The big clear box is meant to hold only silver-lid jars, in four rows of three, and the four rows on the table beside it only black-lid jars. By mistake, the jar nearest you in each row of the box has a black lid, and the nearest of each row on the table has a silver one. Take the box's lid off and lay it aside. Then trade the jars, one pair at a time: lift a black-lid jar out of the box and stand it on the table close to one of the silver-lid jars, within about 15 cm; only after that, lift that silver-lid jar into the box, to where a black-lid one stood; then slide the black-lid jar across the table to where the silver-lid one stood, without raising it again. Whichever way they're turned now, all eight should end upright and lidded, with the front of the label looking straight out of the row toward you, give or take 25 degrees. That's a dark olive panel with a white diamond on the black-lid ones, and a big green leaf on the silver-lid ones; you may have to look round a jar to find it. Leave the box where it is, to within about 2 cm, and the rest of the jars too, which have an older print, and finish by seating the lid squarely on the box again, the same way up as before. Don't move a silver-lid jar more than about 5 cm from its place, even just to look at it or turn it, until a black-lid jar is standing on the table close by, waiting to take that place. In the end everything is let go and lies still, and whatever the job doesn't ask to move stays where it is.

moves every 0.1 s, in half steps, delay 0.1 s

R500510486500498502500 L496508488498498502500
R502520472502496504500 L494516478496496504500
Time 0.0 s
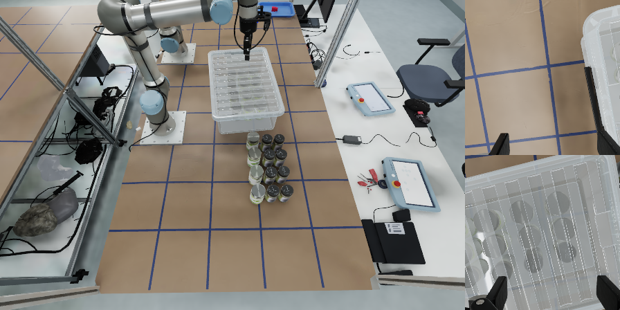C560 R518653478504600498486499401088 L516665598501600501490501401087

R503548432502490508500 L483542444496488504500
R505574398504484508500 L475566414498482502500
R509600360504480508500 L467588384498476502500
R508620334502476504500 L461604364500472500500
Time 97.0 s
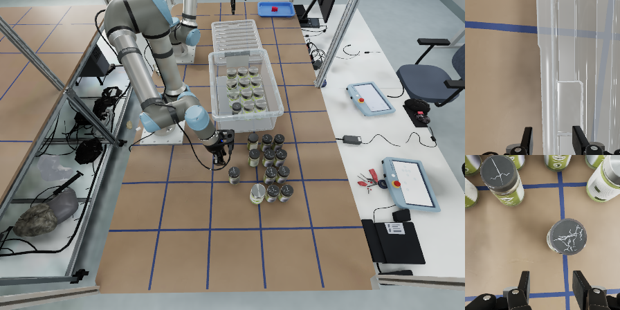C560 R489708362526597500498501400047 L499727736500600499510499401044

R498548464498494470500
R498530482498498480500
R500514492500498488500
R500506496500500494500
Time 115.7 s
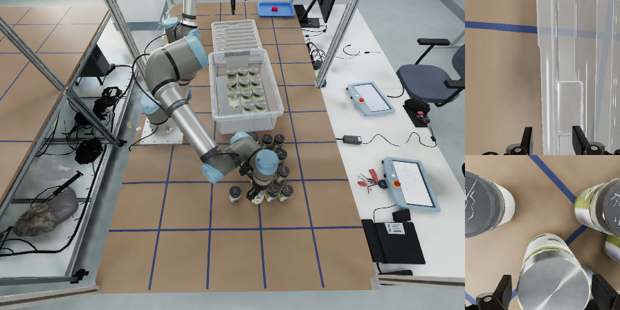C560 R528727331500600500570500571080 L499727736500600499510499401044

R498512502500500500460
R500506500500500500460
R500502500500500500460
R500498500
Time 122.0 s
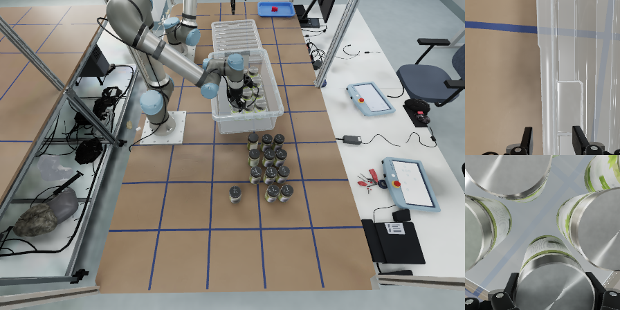C560 R504727462500600500564499423067 L499727736500600499510499401044

hold
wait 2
R500498500500500500514
R500498500500500500514
R500498500500500500514
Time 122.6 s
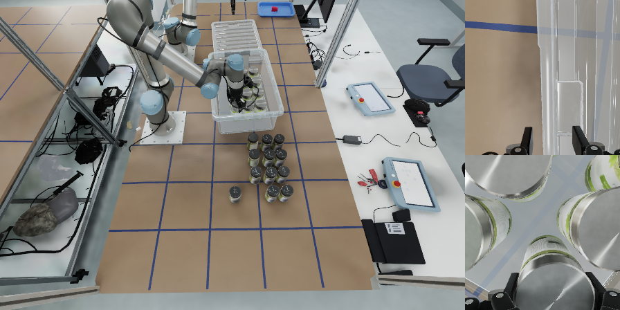C560 R504728462500600500564500423067 L499727736500600499510499401044

R500498500500500500514
R502482500500500500509
R502466500
R502424496
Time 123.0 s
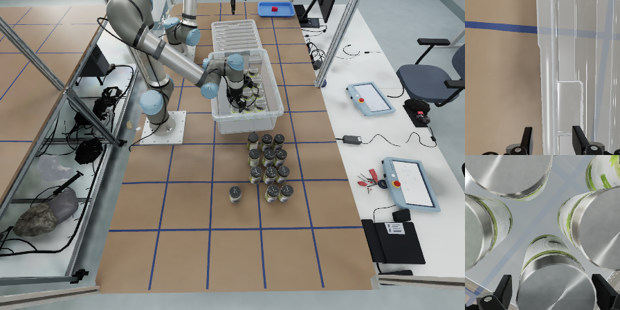C560 R504727462500600500564500423080 L499727736500600499510499401044

R500386490
R496352468500506500466
R493328446500508500466
R487348404500514500466
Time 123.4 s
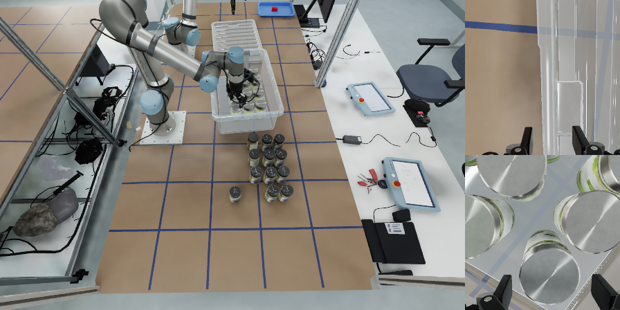C560 R504715461500600500563500423080 L499727736500600499510499401044

R483374370500520500490
R478418334500524500481
R474450308500528500500
R472474290500530498500
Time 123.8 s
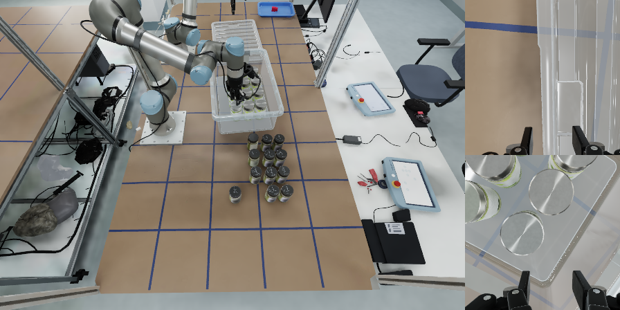C560 R502699446499600500557500418046 L499727736500600499510499401044

R472488280500532498500
R472494274500534498500
R470498272500534500500
R470498270500534500500
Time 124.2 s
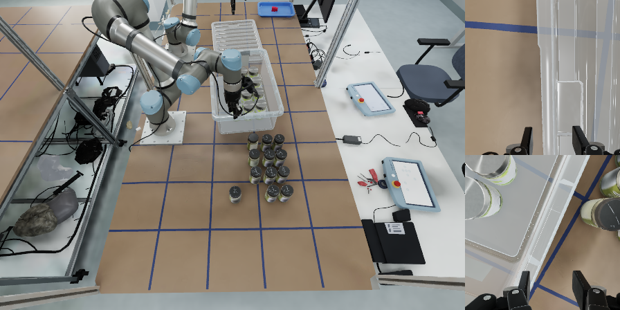C560 R499697420500600500546500411046 L499727736500600499510499401044

R470500270502534500500
R470502270502534500500
R470504270502532500500
R470510270504532490500
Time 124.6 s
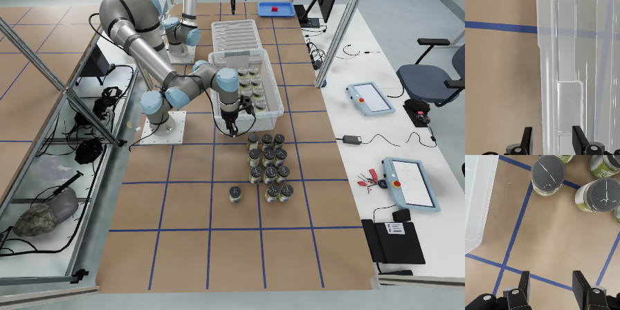C560 R496697393500600500533500406046 L499727736500600499510499401044

R472514268504532482500
R472524268506534472500
R474530270506534466500
R474548280506532462500
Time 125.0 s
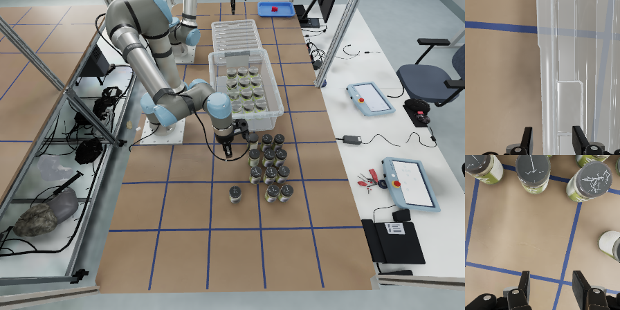C560 R493698365506600501520500402046 L499727736500600499510499401044

R476562288504530462500
R478578326504524460500
R483590360502520460500
R489582406502514460500
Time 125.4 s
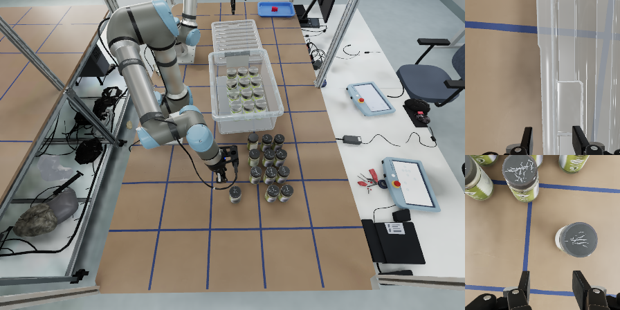C560 R490705340522597502507500400046 L499727736500600499510499401044

R493574442502508460500
R496552468502504470500
R498532484500502480500
R498518494500500488500
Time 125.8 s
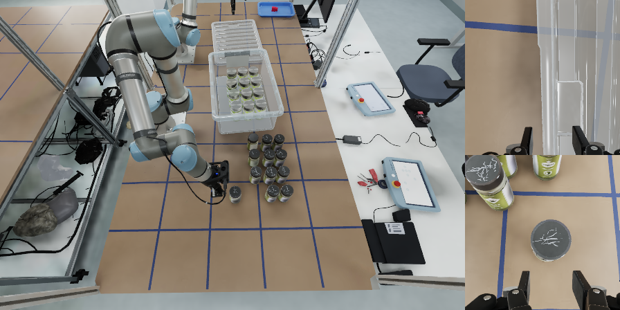C560 R489713331537593501502500400046 L499727736500600499510499401044

R498510498
R500508500
R500506500
R500504500
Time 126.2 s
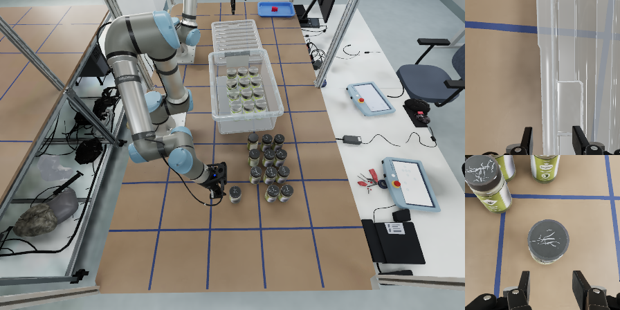C560 R489715331541591501502500400046 L499727736500600499510499401044

hold
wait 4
R500516502
R498532502500502502500
R500574502
